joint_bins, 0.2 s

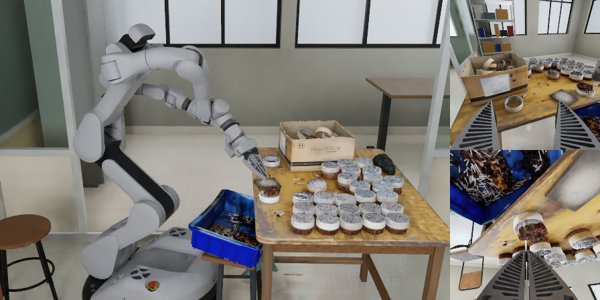R joints 56 3 -139 -112 -6 -66 55, 579 -60 105, 69 -26 -67, 45 89 11, 3. L joints 128 -4 -9 -164 -5 17 -5, 336 269 183, 93 2 -38, 2 -100 -1, 119. Camera 1021 -1732 843, -32 88 -34, 94 34 0

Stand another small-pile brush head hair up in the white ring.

126 139 119 127 123 121 127 0 128 128 128 128 128 128 128 253
